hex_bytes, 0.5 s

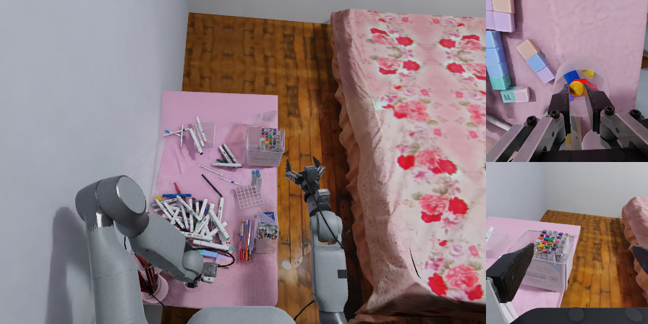R 217 1054 585, -13 26 96, 99 -1 14, 100. L -183 1274 186, -8 100 2, -12 1 -99, 15. Camera 1336, 0 88 47, 100 0 0

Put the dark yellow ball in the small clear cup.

8008008008008008000007FE7FC8877FE8017F9E6C
